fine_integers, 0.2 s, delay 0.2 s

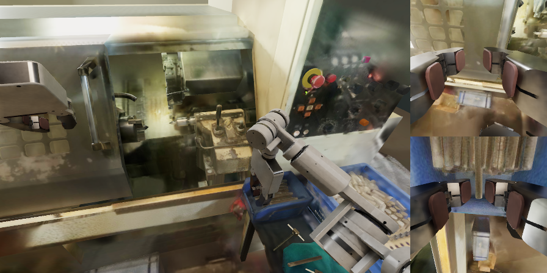R 587 -236 56, 8 -5 -100, -98 -21 -7, 32. L 506 409 506, 63 30 -72, 35 -93 -8, 44. Base. Camera 58 1 806, 80 0 -60, 0 -100 0
58722,-23583,5649,-24265,19716,-1451,3152,50577,40881,50602,-26962,-4460,-10653,4383,0,0,0

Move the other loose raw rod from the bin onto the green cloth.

58835,-23983,5660,-24274,19717,-1452,3093,50576,40883,50617,-26962,-4473,-10679,4326,0,2,-2
